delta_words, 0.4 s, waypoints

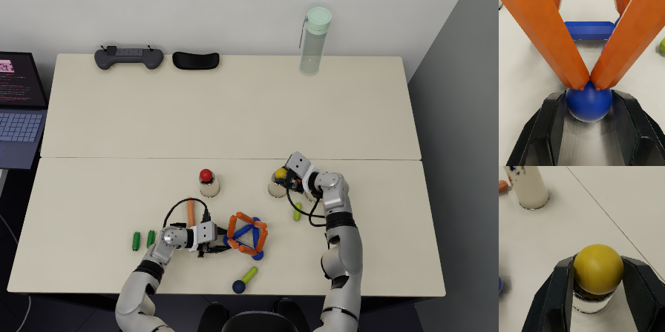R 77 922 400, -72 55 42, 50 0 86, 33. L -68 1000 242, 87 48 7, 8 1 -100, 34. Camera 1020, -1 91 42, 100 1 0

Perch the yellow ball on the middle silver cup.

R left 2 down 2 near 1 tipaway 0 close 33 L right 0 tipaway 0 close 34
